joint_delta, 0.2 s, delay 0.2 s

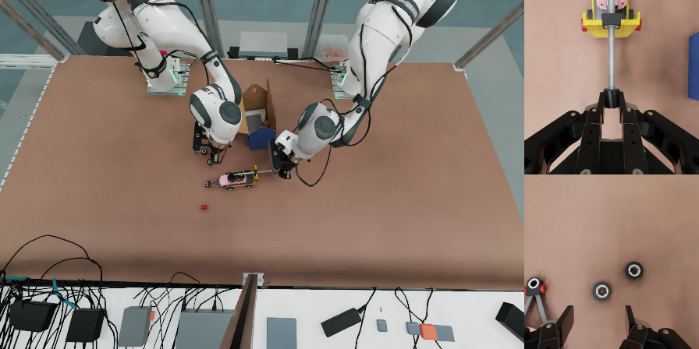R joints 55 30 -16 -105 -9 119 134, 468 -195 99, -3 -38 -93, -100 -2 4, 59. L joints -24 31 -11 -108 -15 150 60, 538 94 99, 3 -32 -95, -99 -13 1, 20. Camera 839 28 932, -32 0 -95, -2 100 1

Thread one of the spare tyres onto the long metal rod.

R522535481511465478549500 L502496499496499501501480
